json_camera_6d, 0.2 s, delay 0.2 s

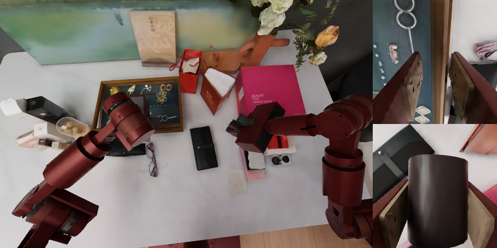R 172 14 565, -35 5 93, 56 -79 25, 36. L -145 5 621, -1 16 99, 7 98 -16, 22. Camera 683, 0 -33 -95
{"right": {"position": [0.172, 0.014, 0.565], "rotation": [-0.751, -0.611, -0.250, 0.558, -0.790, 0.254], "gripper": 0.036}, "left": {"position": [-0.145, 0.005, 0.621], "rotation": [0.998, -0.067, 0.020, 0.069, 0.984, -0.162], "gripper": 0.022}}

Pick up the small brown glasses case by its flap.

{"right": {"position": [0.134, 0.036, 0.523], "rotation": [-0.749, -0.455, -0.482, 0.401, -0.890, 0.217], "gripper": 0.023}, "left": {"position": [-0.145, 0.012, 0.618], "rotation": [0.997, -0.071, 0.021, 0.070, 0.996, 0.055], "gripper": 0.046}}
